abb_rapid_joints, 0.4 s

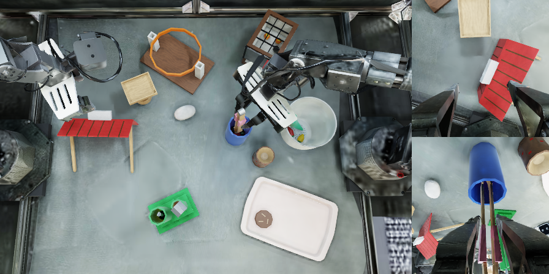R joints -21 -5 25 22 57 115, 63 -100 153, -22 33 -92, -82 -57 0, 17. L joints 26 -27 37 0 65 3, 119 238 181, 10 -24 -97, -92 -38 0, 64. Camera -122 -7 845, 21 -2 -98, -1 -100 2
T_ROB_R: MoveAbsJ [-21.1,-4.8,25.2,22.3,57.1,114.6], vmax, fine, tool0;
T_ROB_R: g_MoveTo 16.7;
T_ROB_L: MoveAbsJ [26.5,-27.4,37.2,-0.5,64.8,2.8], vmax, fine, tool0;
T_ROB_L: g_MoveTo 64.4;

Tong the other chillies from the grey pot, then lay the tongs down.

T_ROB_R: MoveAbsJ [-21.2,-7.2,19.3,20.7,64.7,118.1], vmax, fine, tool0;
T_ROB_R: g_MoveTo 0.0;
T_ROB_L: g_MoveTo 65.4;
